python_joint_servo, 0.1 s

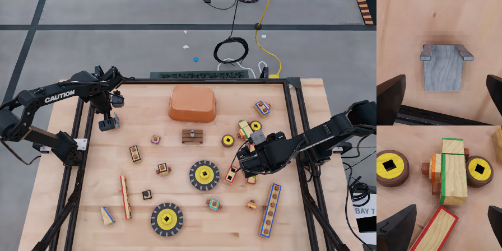R joints 16 84 42 -55 37 81, 45 -247 80, 61 9 -79, 39 -90 21, 66. L joints 50 79 47 -57 0 34, 160 325 79, 0 0 -100, -96 -28 1, 74. Camera -298 -4 1021, 41 1 -91, 0 -100 -1
right.servo_j([0.282, 1.468, 0.740, -0.958, 0.647, 1.412])
right.gripper.move(0.066)
left.servo_j([0.871, 1.387, 0.819, -1.002, 0.002, 0.586])
left.gripper.move(0.074)

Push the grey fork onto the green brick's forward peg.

right.servo_j([0.243, 1.456, 0.706, -0.892, 0.639, 1.376])
right.gripper.move(0.065)
left.servo_j([0.872, 1.398, 0.791, -0.958, 0.002, 0.593])
